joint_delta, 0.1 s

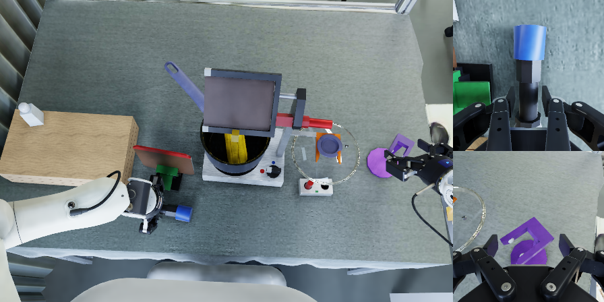R joints -33 -57 55 -60 25 -23 13, 474 -450 124, 70 26 -66, 34 -94 0, 87. L joints -47 32 -87 -95 -52 -25 -64, 324 143 30, 10 -6 -99, -99 12 -10, 39. Camera 122 -36 988, 36 1 -93, 4 -100 0

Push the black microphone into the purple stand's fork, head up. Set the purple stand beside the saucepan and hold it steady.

R495512503516507495496501 L504491496517490500512501
